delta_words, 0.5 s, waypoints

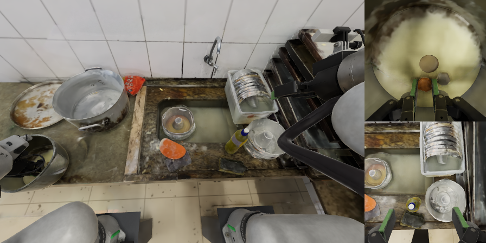R 326 323 292, -3 87 49, 100 0 6, 91. L -577 688 141, 1 100 0, 94 -1 33, 27. Camera 864, 4 86 52, 100 -5 0

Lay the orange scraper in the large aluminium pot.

L left 1 up 15 away 1 tipaway 0 open 18
